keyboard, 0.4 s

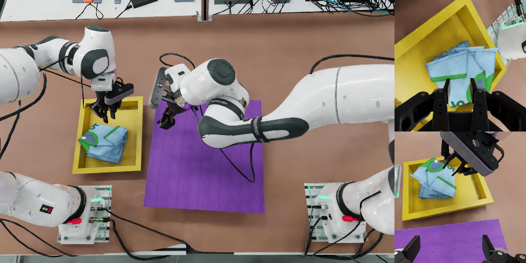R -146 765 338, -56 82 10, 17 0 98, 89. L -380 877 360, -16 85 -51, -53 -51 -68, 34. Camera 1043, -3 95 32, 100 3 0

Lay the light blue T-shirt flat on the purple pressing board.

L> d1 f4 s2 k1 e1 x1
